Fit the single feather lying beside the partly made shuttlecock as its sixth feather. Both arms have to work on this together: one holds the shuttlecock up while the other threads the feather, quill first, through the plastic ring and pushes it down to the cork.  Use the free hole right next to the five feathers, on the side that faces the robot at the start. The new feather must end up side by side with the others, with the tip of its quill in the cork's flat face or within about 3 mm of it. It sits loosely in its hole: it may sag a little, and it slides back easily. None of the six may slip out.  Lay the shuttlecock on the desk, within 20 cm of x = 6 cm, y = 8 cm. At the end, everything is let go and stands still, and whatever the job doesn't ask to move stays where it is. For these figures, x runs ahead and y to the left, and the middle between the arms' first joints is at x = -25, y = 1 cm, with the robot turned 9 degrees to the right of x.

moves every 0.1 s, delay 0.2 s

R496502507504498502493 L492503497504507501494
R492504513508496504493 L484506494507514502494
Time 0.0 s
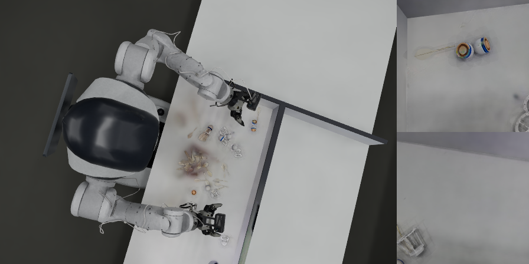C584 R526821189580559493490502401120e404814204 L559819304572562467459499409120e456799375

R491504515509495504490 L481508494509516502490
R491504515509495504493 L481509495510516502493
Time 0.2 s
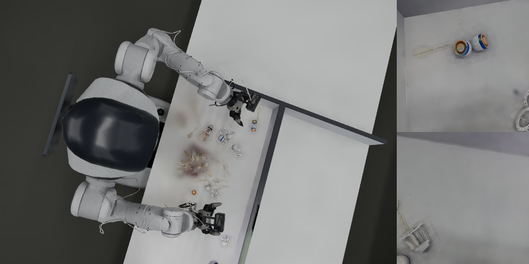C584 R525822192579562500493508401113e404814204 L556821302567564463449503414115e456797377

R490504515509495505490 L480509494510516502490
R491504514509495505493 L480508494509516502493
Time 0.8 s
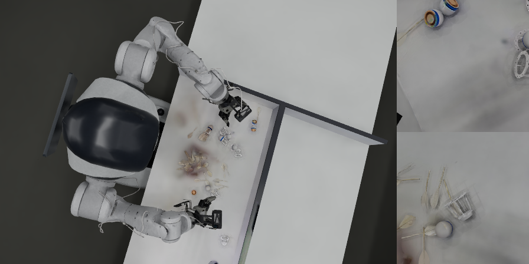C584 R519824202571567521502528404095e403813201 L543826299549575456423515438098e461790385

R490506515509494505489 L481507494509517502489
R490506514509495505493 L482506494509517502493
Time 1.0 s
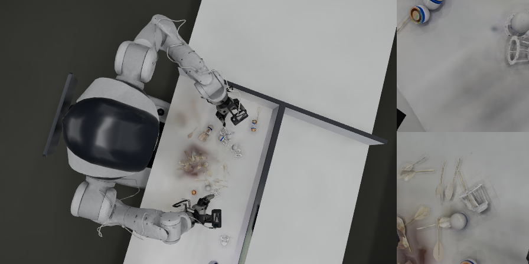C584 R518825205569567527505533406090e403813200 L540827298545578456417517446093e462789385

R491505514509496505490e495493480 L482506494509516502490
R492504514509496505493e494490474 L482507494509516502493
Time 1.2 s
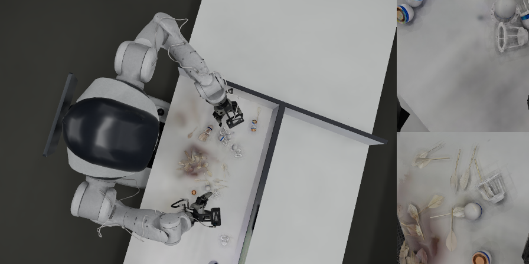C584 R515827208565568534507539408084e403812199 L536829296538581456411518458087e465787386

R489508513507494505489 L482507494509516502489
R490507515508494505493 L482507494509516501493
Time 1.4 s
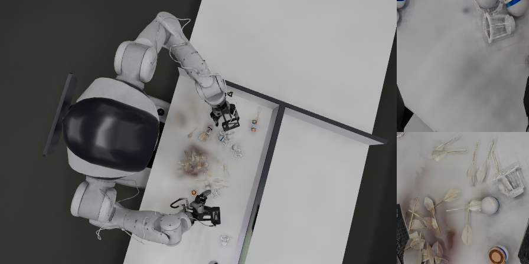C584 R514827211562567541508546412078e402811195 L532830295531585457407519470082e468787386

R490506515509495505490e497493484 L482507494509516501490e520492499
R491505515509495505493e496490479 L482507494509516502493e522490498
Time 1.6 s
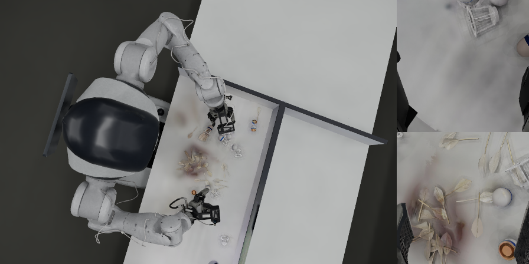C584 R511828216557566549510553416070e401810192 L527832294524588460403520485074e471786385

R489507513508495505489 L483507495510517502489
R490506515509495505493 L483507494509517502493
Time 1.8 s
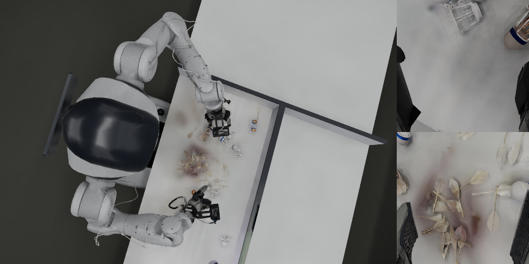C584 R509829219553564555512559420064e401808189 L523834293518591464402519498068e475784384

R490505515509495505490e500493486 L482506492508516502490
R491505516509495505493e500491482 L482506493509516502493e525491492
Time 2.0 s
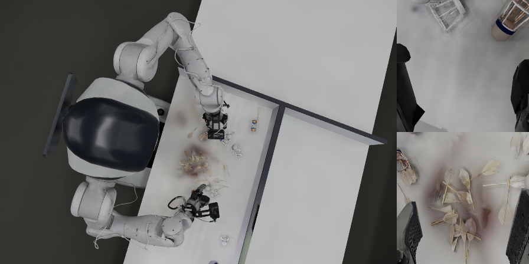C584 R508830221549563560512563424059e400808188 L520835292514593467402517508064e478784383

R491506514508495505489 L482506492509516502490e528488491
R491506515509495505493 L485507495510517501493
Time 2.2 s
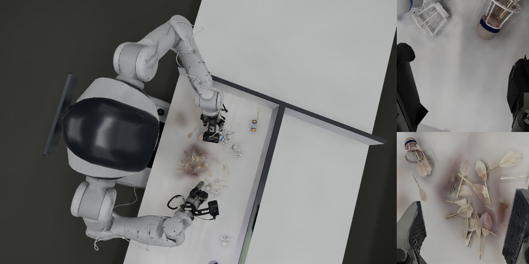C584 R505831225544559567512570430052e400806185 L515837290507596473404514523057e483783380

R491505515509495505489e503494489 L483507494509517501490
R491504516509495505493e504492485 L482507492508516502493e523493484
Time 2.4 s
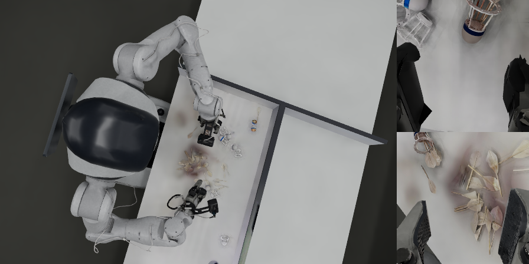C584 R504832228540557571512574434047e401806184 L513838290504597478406511533053e486783378

R490506514508494505489 L480509492508516502491e530484484
R491505515509494505493 L481510493509517501495
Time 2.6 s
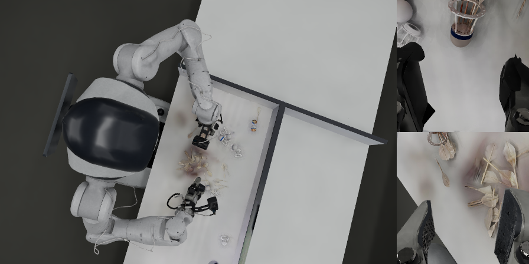C584 R501833232535552578512580441039e401805182 L507840288499599484412507546046e492781374

R492504514509495504490 L478516492507513501492
R494503512507496503493e504494489 L479518492505508501494e513498483
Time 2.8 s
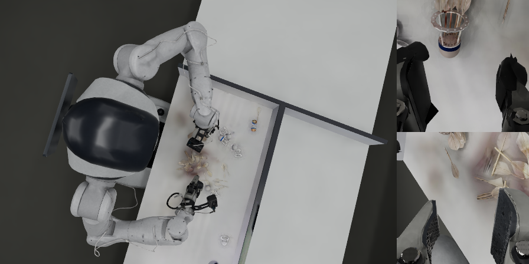C584 R499834234531550581511583445034e402805182 L504842288497599489416504554043e495780372

R495503509505497503500e504491485 L480518494504506501500e512497486
R496503503502498502500 L490510496502504500500
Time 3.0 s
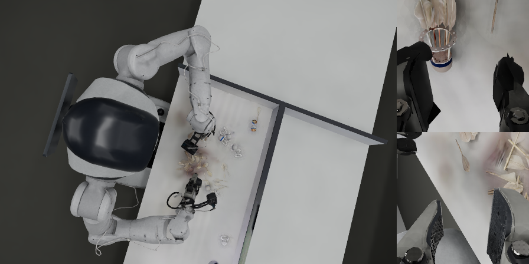C584 R498834237527545585511587451029e403804181 L499846286495600493419501559038e498779368

R498502504503499501493 L492509497
R498501505503499501493 L493510497e507494495
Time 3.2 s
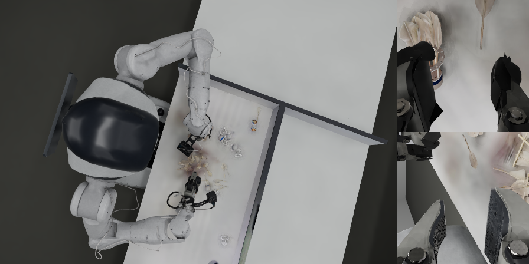C584 R497835238525544586510587453028e403803179 L497848285495600495421499562037e500779366

R497501506503498502500e504494490 L490511497e510491495
R498501505502498501500e505492487 L496507499
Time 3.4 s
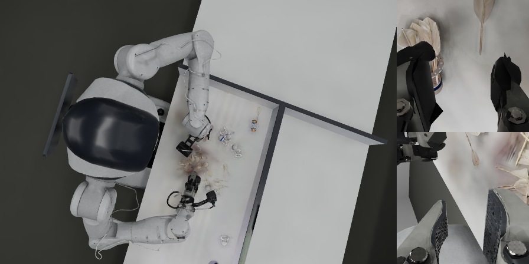C584 R497835239524542587510588454022e404803179 L495850284495600494421499561037e501778365

R498502501501498501500 L497506498
R498501502 L495506498
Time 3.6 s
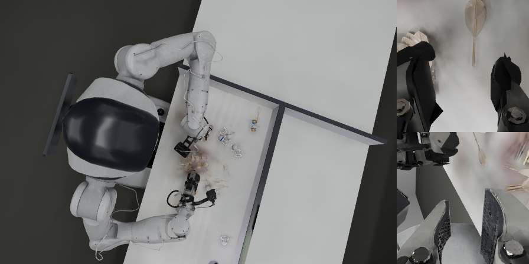C584 R496835240522540589510590457021e405802177 L494852284495600495421500562037e502777364

R499501502502499501500 L494506498e511489494
R499500503 L494506498e513486493
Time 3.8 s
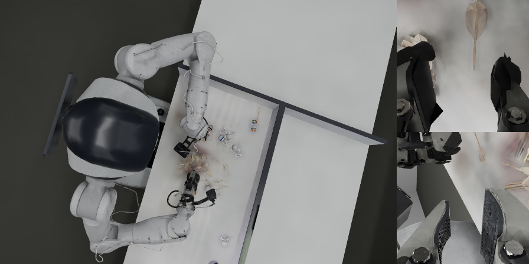C584 R496836240522540589509590457021e405802177 L494853284496600495421500562037e503777364

R499500503e503494492 L499504499
R500500502e503494491 L499502499
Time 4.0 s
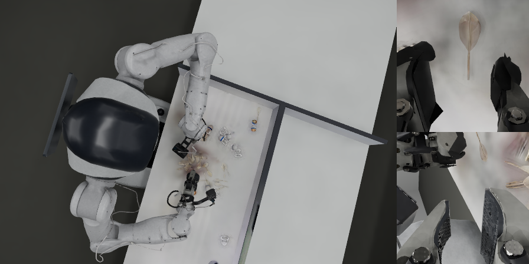C584 R496836241521539590509591459021e405801176 L492854283495600495421499562037e505775362

hold
hold
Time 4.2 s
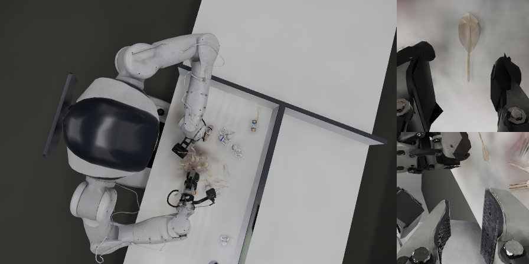C584 R495836241521539590509591459021e405801175 L492855283495600495421499562037e505775362

hold
hold
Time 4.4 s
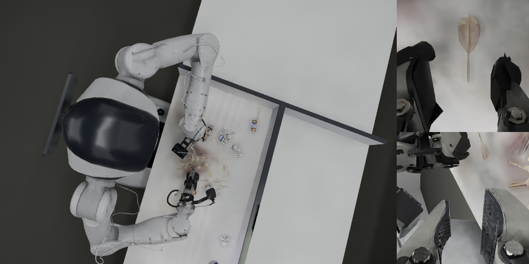C584 R495836241521539590509591459021e406800175 L492855283495600495421499562037e505775362

L502506503500500499491
L503510506500500499491
L501512509501500501494
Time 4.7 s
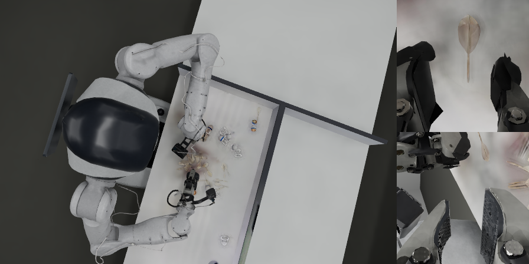C584 R495836241521539590509591459021e406800175 L492856283496600494422501562032e505775362

L500508507e504492501
L501506505500500500492e505491500
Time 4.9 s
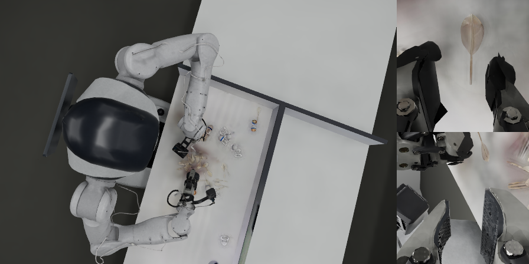C584 R495836241521539590509591459021e406800175 L492857284496600494422500562029e505775363

L504505505500500499492
L503506506501499500495
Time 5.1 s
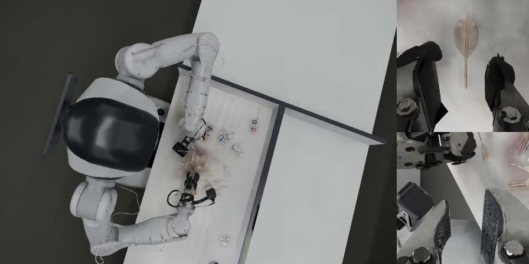C584 R495836241521539590509591459021e406800175 L492859285496600494422500562025e505773363

L502507506
L501507506
